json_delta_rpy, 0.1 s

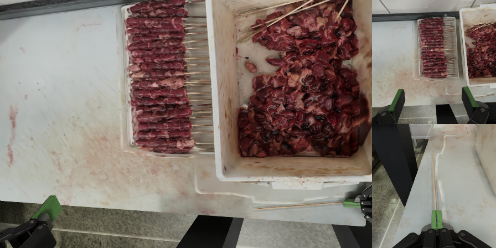R 200 -158 18, -13 89 -45, 99 14 -1, 2. L 344 322 533, 45 -1 -89, 0 -100 1, 91. Camera 462 9 859, -7 28 -96, -3 -96 -28

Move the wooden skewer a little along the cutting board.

{"right": {"position": {"x": -0.2, "y": 0.4, "z": -0.1}, "rotation": {"roll": -0.1, "pitch": 0.2, "yaw": 0.0}, "grip": 0.00}}
